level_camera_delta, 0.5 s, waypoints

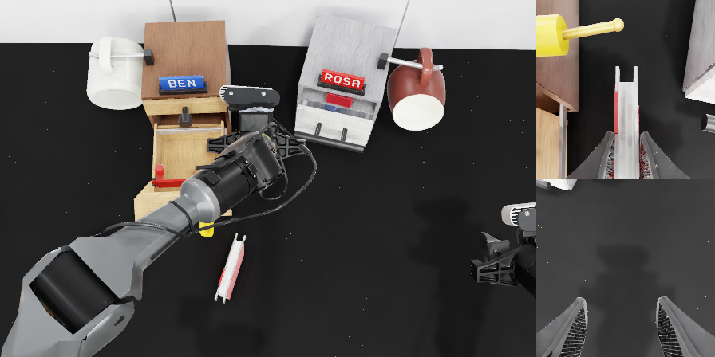R 305 697 219, -8 76 65, 99 0 12, 44. L -16 811 425, 2 81 58, 100 -1 -2, 16. Camera 884, 0 92 40, 100 0 0

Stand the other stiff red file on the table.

R500500500500500500499 L498518498499500501484
